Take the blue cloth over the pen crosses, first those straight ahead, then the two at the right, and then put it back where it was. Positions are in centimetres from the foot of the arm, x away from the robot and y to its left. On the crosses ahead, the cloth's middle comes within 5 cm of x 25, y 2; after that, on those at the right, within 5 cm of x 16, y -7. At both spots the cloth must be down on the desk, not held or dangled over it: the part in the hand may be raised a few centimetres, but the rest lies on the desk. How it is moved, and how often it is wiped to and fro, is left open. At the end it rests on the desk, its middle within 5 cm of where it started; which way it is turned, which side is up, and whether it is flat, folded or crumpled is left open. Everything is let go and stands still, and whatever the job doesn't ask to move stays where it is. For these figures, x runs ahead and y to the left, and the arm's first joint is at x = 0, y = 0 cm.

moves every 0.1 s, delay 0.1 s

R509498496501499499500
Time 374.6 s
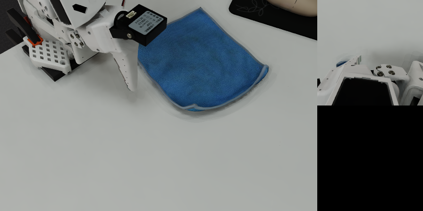C557 R489582308530590469574458448113

R518496491
R527495493505497500478
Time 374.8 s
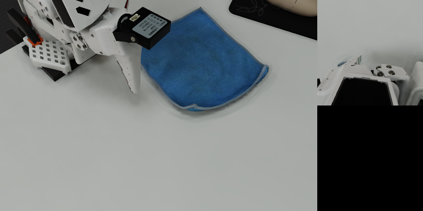C557 R492581306530591470574458447113

R533495496507496502478
R525496497505496501485
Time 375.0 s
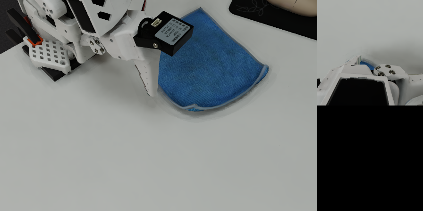C557 R496581306528593477576464446103

R529495499504497501473
R532498507510497508478
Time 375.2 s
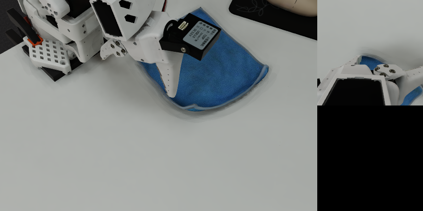C557 R504579305528594481577466446085

R522498505506497505487
R519501504504497505476
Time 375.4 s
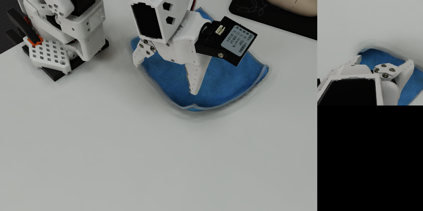C557 R509578306524596486579472446072

R523502505506497508478
R523501505505497507485
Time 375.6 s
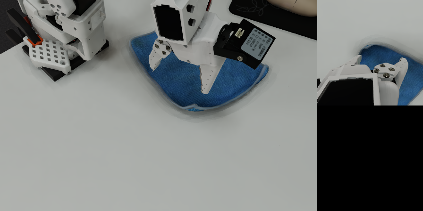C557 R512579307520598490581478446059

R519502503503498505489
R515503503502498504492
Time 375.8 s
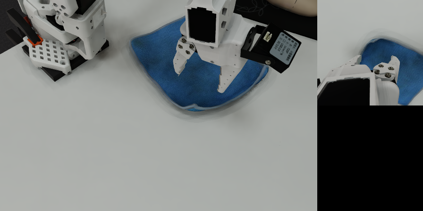C557 R516579307515599494583484446049

R513502502502498503495
R511501502501499502500
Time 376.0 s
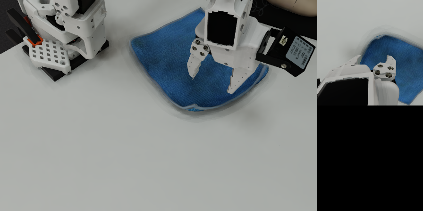C557 R519579307512599495583487446043

R509501502501499502500
R508502502501498502500
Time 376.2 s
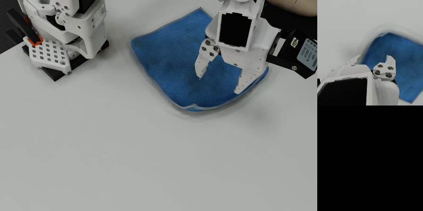C557 R521580308510599496584489446043

R508502502501498502500
R508501502501499502500
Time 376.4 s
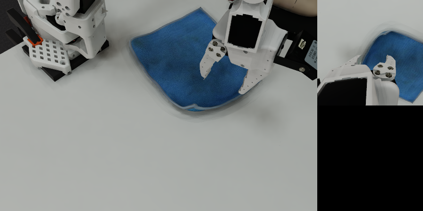C557 R523580308508600497585492447043

R507501502
R504501502
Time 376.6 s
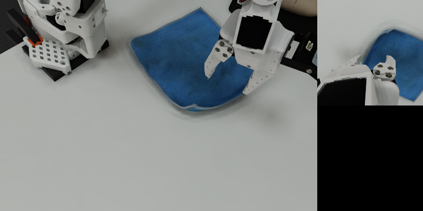C557 R524580308507600498584493447043

R502501502
R501501502
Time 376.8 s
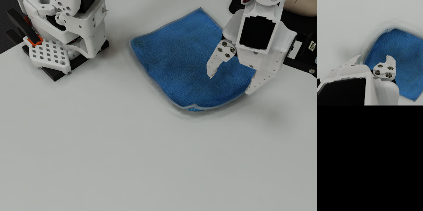C557 R524580308507600498584493447043

hold
hold
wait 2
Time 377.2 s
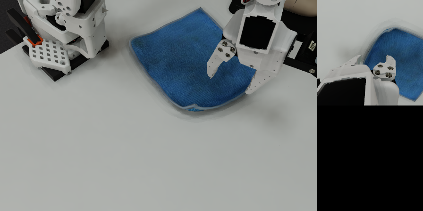C557 R524580308507600498585493447043

hold
hold
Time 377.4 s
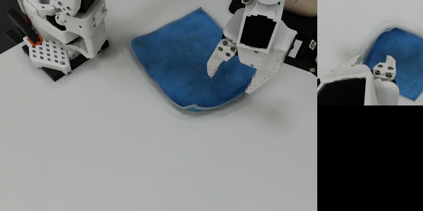C557 R524580308507600498585493447043

hold
R501507500
R501512499
R501511499500499501500
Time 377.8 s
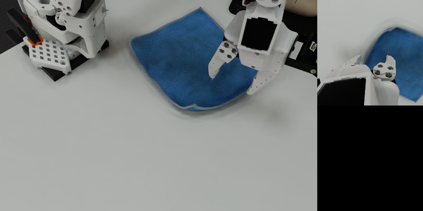C557 R525582308508600497585491447043

R500510500
R501506500
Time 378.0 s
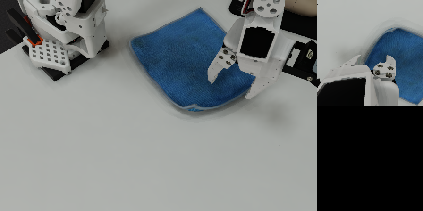C557 R525584308507600498585493447043

R500505500
R499507500
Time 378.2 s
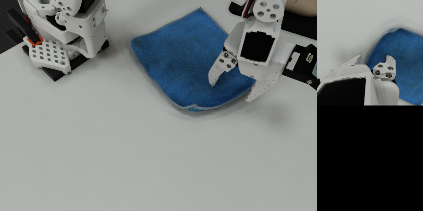C557 R525585308508600498585492447043

R499508500
R500508499
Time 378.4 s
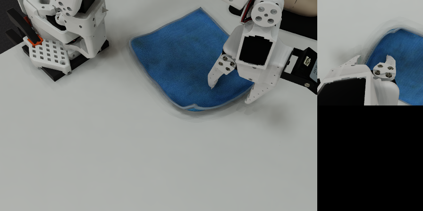C557 R525586308507600498585493447043

R500505500500500500460
R499502500500500500460
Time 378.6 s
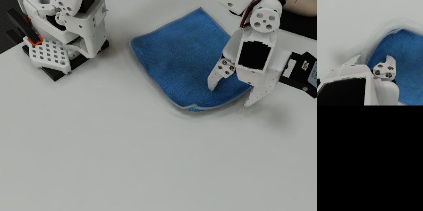C557 R525587308507600498585493447030

R499500500500499500471
R500500499500499500490
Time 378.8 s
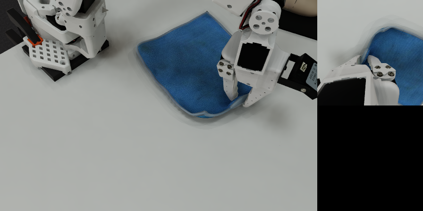C557 R525588308507600498585493447011

R500500499500500500490
R500500500500500500490
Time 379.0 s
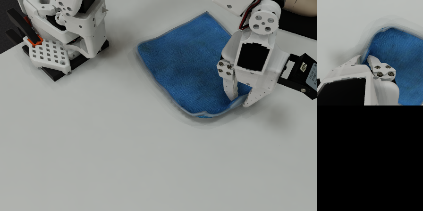C557 R525588308507600498585493447011

hold
hold
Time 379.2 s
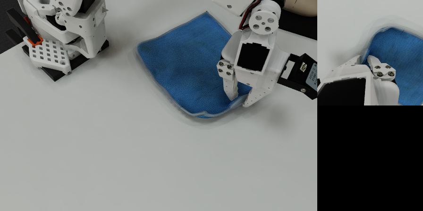C557 R525588308507600498585493447011

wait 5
R503500491499500497490
R505500482498500496490
